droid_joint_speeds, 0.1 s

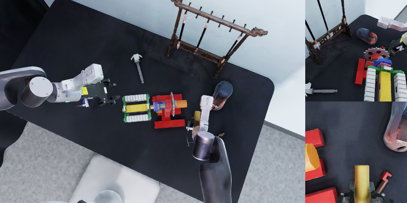R joints 50 42 -63 -82 86 50 -30, 549 -193 43, 47 13 -87, 30 -95 2, 24. L joints -92 68 93 -119 -93 42 6, 451 129 272, 52 -51 -69, -71 -70 -2, 37. Camera 321 -96 1029, 21 11 -97, 48 -88 0

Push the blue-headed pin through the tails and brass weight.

[0.01, 0.11, 0.10, -0.20, 0.19, 0.12, -0.18, 1.00, 0.20, 0.48, 0.12, -0.37, 0.00, -0.33, 0.46, 0.44]
